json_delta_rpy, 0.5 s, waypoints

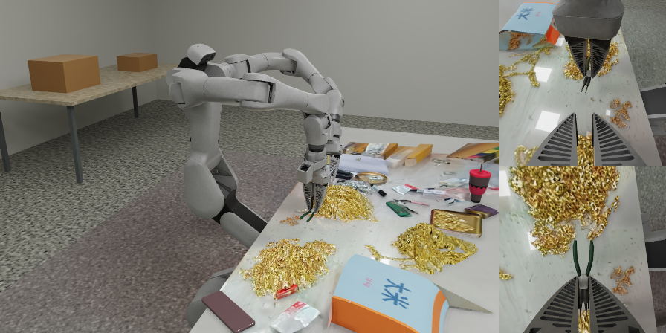R 188 -53 112, -1 12 -99, -96 28 5, 16. L 204 82 165, 4 -52 -85, -100 1 -5, 27. Base. Camera 485 -1616 849, -31 89 -34, 94 33 0

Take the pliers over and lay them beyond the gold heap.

{"right": {"position": {"x": -2.5, "y": -5.1, "z": 16.0}, "rotation": {"roll": 2.4, "pitch": -3.1, "yaw": 16.6}, "grip": 0.08}, "left": {"position": {"x": -13.3, "y": -68.2, "z": 0.0}, "rotation": {"roll": -11.9, "pitch": 2.2, "yaw": 0.4}, "grip": 0.27}, "base": {"forward": -0.8, "left": 0.3, "turn_left": 0.0}}
